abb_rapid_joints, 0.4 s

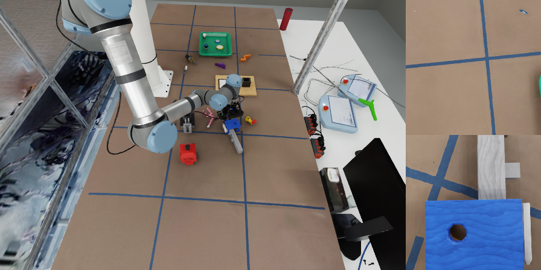R joints 44 -67 87 -75 119 127, 517 -316 26, 0 0 -100, -94 -34 0, 30. L joints -95 -95 -93 -75 -136 13, 500 840 282, -3 -1 -100, -11 -99 1, 87. Camera 410 -1103 1005, -3 57 -82, 100 6 1
T_ROB_R: MoveAbsJ [43.6,-66.7,87.1,-75.1,118.6,127.3], vmax, fine, tool0;
T_ROB_R: g_MoveTo 30.4;
T_ROB_L: MoveAbsJ [-94.8,-94.6,-93.0,-75.4,-135.8,13.3], vmax, fine, tool0;
T_ROB_L: g_MoveTo 87.5;

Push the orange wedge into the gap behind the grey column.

T_ROB_R: MoveAbsJ [45.0,-67.2,91.4,-79.6,119.4,126.0], vmax, fine, tool0;
T_ROB_R: g_MoveTo 0.0;
